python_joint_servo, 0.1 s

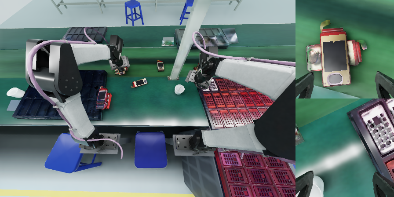R joints -2 91 56 -33 12 21, 350 -308 99, 36 -22 -91, -44 -90 4, 75. L joints -12 121 87 -26 -14 -24, 508 197 81, 52 14 -84, 27 -96 1, 75. Camera 22 -20 558, 41 3 -91, 2 -100 -2
right.servo_j([-0.040, 1.597, 0.982, -0.571, 0.208, 0.369])
right.gripper.move(0.075)
left.servo_j([-0.203, 2.115, 1.525, -0.462, -0.246, -0.415])
left.gripper.move(0.075)

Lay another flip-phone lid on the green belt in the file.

right.servo_j([-0.102, 1.720, 1.116, -0.546, 0.172, 0.312])
right.gripper.move(0.076)
left.servo_j([-0.190, 2.128, 1.547, -0.470, -0.297, -0.462])
left.gripper.move(0.076)
